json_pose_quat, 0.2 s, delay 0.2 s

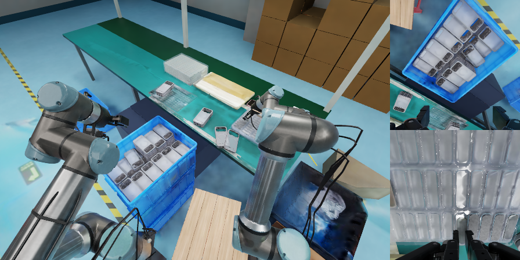R 765 -285 70, 28 32 -91, -76 65 0, 13. L 373 361 416, 49 -1 -87, 2 100 0, 88. Camera -118 20 960, 65 3 -76, 3 -100 -1
{"right": {"position": [0.765, -0.285, 0.070], "rotation": [0.198, -0.408, 0.887, 0.091], "gripper": 0.013}, "left": {"position": [0.373, 0.361, 0.416], "rotation": [0.254, 0.007, 0.967, -0.003], "gripper": 0.088}}

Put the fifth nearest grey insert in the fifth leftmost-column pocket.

{"right": {"position": [0.770, -0.280, 0.059], "rotation": [0.198, -0.408, 0.887, 0.090], "gripper": 0.000}}
